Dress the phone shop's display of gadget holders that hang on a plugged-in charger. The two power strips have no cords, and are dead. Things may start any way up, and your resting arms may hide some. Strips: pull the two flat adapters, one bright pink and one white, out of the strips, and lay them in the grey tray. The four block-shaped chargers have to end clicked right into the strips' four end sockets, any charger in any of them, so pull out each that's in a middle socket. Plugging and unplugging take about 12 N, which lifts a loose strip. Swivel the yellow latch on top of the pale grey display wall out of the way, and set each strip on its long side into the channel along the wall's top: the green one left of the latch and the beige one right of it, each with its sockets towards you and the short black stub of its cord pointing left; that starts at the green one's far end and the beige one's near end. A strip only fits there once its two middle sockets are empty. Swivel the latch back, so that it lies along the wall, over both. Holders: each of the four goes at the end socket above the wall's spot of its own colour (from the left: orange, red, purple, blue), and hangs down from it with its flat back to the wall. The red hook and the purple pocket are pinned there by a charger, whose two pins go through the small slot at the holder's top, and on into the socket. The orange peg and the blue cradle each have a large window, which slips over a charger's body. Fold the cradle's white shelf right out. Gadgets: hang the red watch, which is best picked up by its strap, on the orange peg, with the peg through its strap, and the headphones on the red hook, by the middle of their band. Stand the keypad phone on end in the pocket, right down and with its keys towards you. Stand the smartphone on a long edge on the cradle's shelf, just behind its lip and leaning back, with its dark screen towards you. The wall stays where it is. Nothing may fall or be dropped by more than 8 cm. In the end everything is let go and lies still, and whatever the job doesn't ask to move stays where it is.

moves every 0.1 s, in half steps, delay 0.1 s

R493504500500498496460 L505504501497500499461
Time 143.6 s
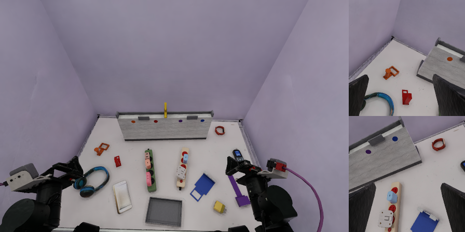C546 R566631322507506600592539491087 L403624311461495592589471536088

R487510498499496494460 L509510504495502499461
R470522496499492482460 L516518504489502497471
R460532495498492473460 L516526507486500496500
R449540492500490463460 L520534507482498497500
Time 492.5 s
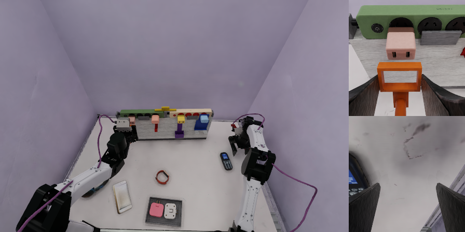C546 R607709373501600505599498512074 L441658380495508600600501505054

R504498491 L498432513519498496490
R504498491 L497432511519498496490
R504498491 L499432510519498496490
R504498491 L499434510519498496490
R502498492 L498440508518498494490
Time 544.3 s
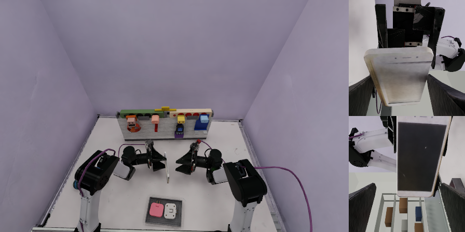C546 R505680338401500514500600501086 L493685344599498515497400506072

L502460515515498494490
L502458515515498494490
L503462512515498494490
L501468509510500494490
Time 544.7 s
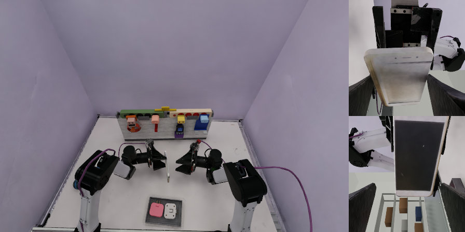C546 R505680338401500514500600501086 L493684345599497515497400504072

L499474505509500495490
L499480503505500497490
L499488498
L499492498
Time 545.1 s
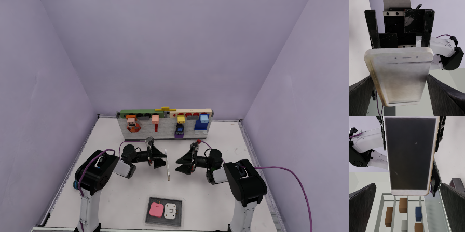C546 R505680338401500514500600501086 L493681346599495515495400501072

L499492498
L499494498
hold
hold
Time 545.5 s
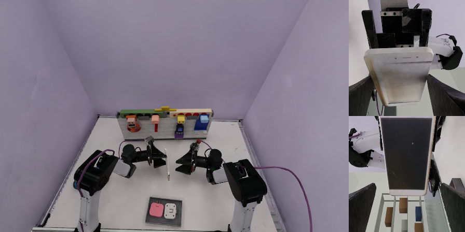C546 R505680338401500514500600501086 L493680346599494515494400500072

hold
L499504498
L499504498
L499504498
L501504497
L501504497
L499504498
L499504498
hold
R496500500 L501504497
R492498502
R488498503
R481498504
R481498507
R476496507500502500500
R473496509
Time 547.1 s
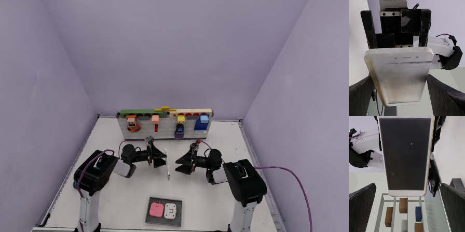C546 R505680338401500514500600501086 L493680346599494515494400499072

R474496511500504500500
R472494512
R471494514
R474494515
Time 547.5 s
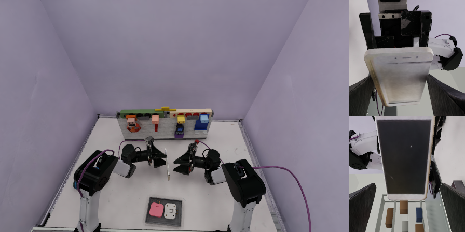C546 R502680337401500515500600500086 L493680346599494515494400499072

R476492514
R476494514502504499500
R477496513
R475494512
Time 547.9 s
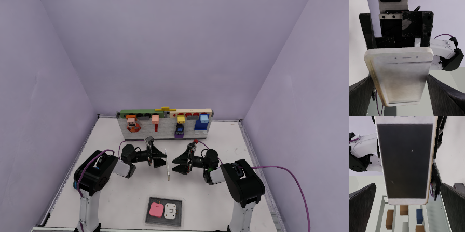C546 R500680338401500515500600499086 L493680346599494515494400500072

R477492513
R476490514
R477490513
R475490512
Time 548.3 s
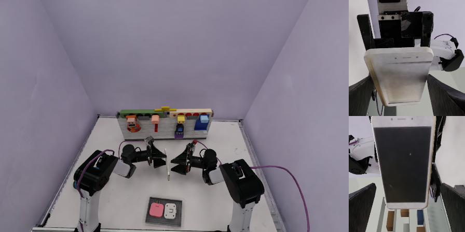C546 R499680338401501516501600498086 L493680346599494515494400500072

R476492511
R475492512
R476494511
R476494511
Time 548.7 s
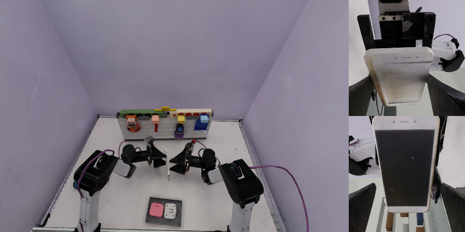C546 R497680338401501516501600499086 L493680346599494515494400500072

R479496512
R479496512
R482496513
R483498510
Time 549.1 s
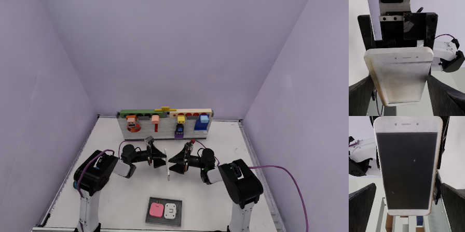C546 R496679339401501516500600499086 L493680346599494515494400500072

R484498509
R484500509
R486500508
R486500508
R488500507
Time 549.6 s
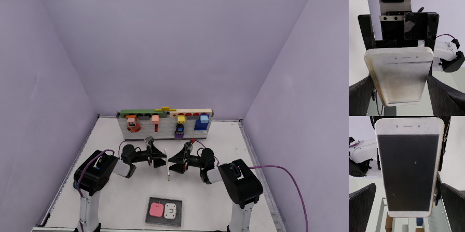C546 R495679339401500516500600500086 L493680346599494515494400500072

R492504507
R498508504
R499508503
R499508503
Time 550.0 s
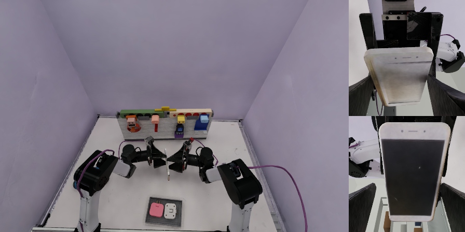C546 R494678340401500516500600501086 L493680346599494515494400500072

R500508500
R500504500
hold
hold
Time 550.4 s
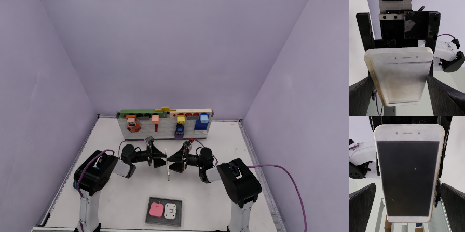C546 R494679340401500517501600500086 L493680346599494515494400500072

hold
R499500498
R495502496
R494504497
R493506495
R496504498
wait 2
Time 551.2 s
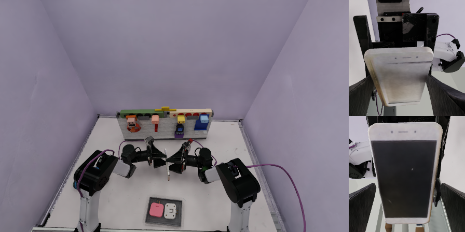C546 R493680339401501516501600499086 L493680346599494515494400500072

hold
R500498500503500501460
R500498500503500501460
R500500500503500501460
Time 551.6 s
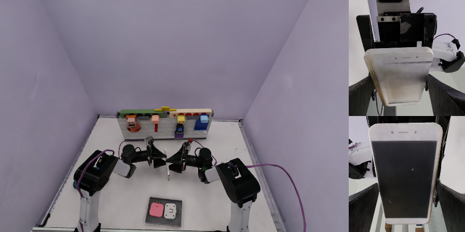C546 R493680339401501516501600500074 L493680346599494515494400500072

R500500500503500501460
R500500500503500501460
R500500500503500501460
hold
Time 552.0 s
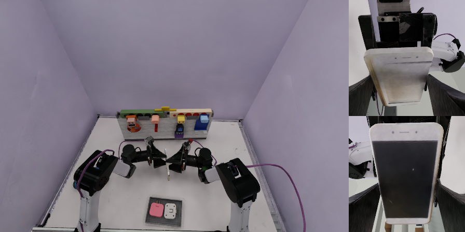C546 R493680339401501516501600500072 L493680346599494515494400500072

hold
hold
hold
R500498500 L500498500500500500517
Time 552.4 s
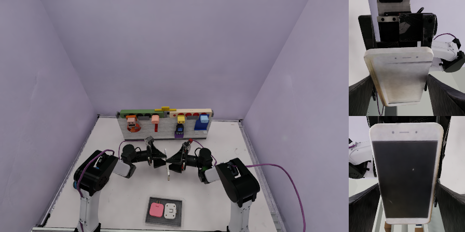C546 R493680339401500516501600500072 L493680346599494515495400499072

L500498500500500500517
L500498500500500500516
hold
R502496499 L490500499
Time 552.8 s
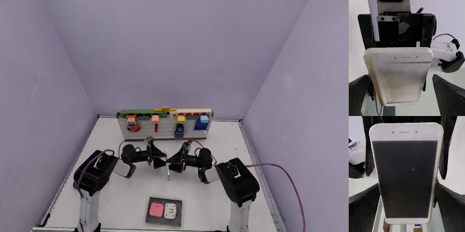C546 R493680340401500516501600501072 L493680346599494515494400501087

R502496499 L480502498502498503500
R509492499 L459504493503500510500
R518490499498502501490 L441506490505502516500
R535486505497510499490 L421506488508506526500
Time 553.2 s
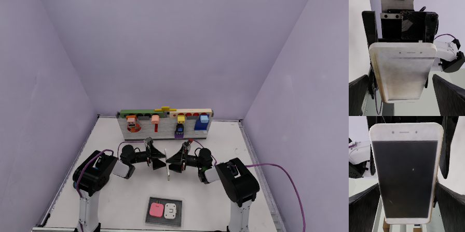C546 R493680340401500516500600501072 L491681345599496516496400502087

R552482509497518499490 L414512483507510533500
R567478519497530499490 L415526473505516541500
R573472530497540499490 L417540465502520547500
R567474540496548498490 L420546461501524550500
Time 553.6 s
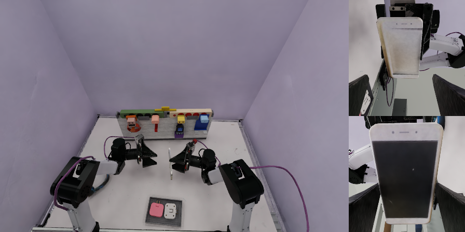C546 R499680341403501524501600501072 L479679345598509516510401496087

R565482545494554497490 L412544456502526556500
R564488551492558498490 L400538447504528560500
R566492554491560496490 L391530438507530565500
R568494558491562496490 L382526432509532571500
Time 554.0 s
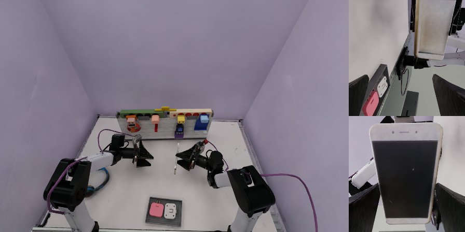C546 R507676347411502546502600500072 L472685345596526511526404495087

R570492557492564498490 L376526426509532576500
R571490556494564497490 L373526421507534577500
R574492556492564498490 L374526418505536576500
R577492557492564498490 L385524421503534570500
